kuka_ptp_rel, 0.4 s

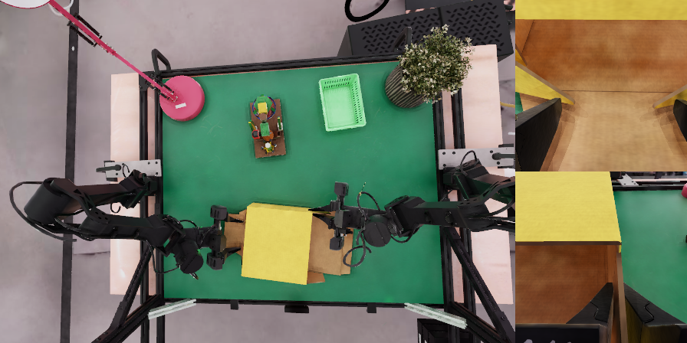R joints 23 106 28 55 28 10, -83 -56 73, 11 93 -34, 99 -11 2, 2. L joints -41 93 22 26 -26 -23, -156 166 35, -7 -77 -63, -99 11 -2, 77. Camera 0 1 854, 4 12 -99, -2 -99 -12

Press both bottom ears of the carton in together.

R: PTP_REL {A1 0.08, A2 0.00, A3 0.00, A4 -0.02, A5 -0.07, A6 0.00}
R: GRIP(0.0)
L: PTP_REL {A1 -1.10, A2 -2.68, A3 -1.35, A4 -1.68, A5 -0.77, A6 -0.79}
L: GRIP(78.6)
